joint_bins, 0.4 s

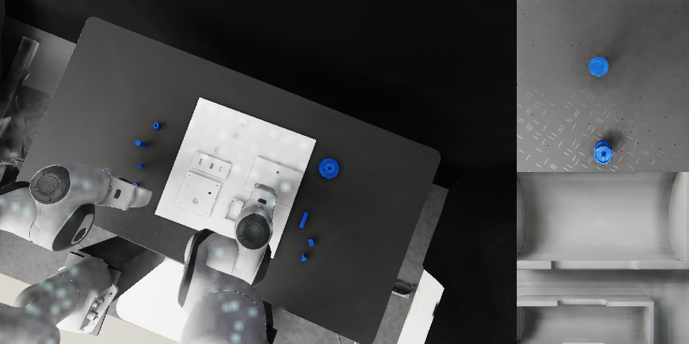R joints 24 17 -4 -158 17 175 -42, 355 -152 28, -1 0 -100, 100 0 -1, 60. L joints 1 -4 -7 -171 -2 167 41, 316 222 94, 0 0 -100, 0 -100 0, 60. Camera 448 -132 910, 4 2 -100, 35 -94 0

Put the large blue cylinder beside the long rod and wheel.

145 101 98 122 108 107 134 62 128 128 128 128 128 128 128 196
